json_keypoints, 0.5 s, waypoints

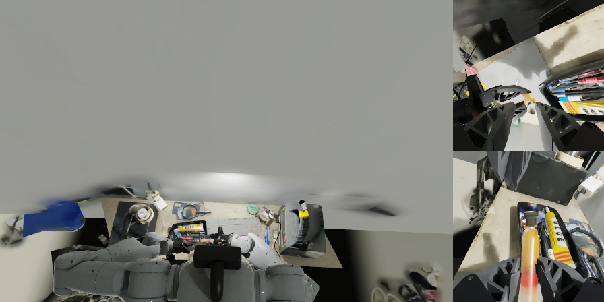R 226 79 86, 13 84 -53, 97 1 26, 17. L 188 145 147, 17 -62 -77, 45 74 -50, 23. Camera -27 -20 1485, 50 1 -87, 4 -100 1
{"right": {"points": [210.0, -21.5, 149.4, 207.5, 78.7, 80.8, 243.7, 79.2, 90.4]}, "left": {"points": [167.8, 218.8, 239.5, 197.9, 160.6, 136.7, 178.9, 128.9, 157.9]}}

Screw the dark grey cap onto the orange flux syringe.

{"right": {"points": [231.5, 54.7, 200.4, 233.7, 127.2, 104.2, 253.1, 129.4, 108.4]}, "left": {"points": [120.4, 208.1, 214.4, 145.7, 153.6, 108.5, 118.3, 126.6, 124.0]}}
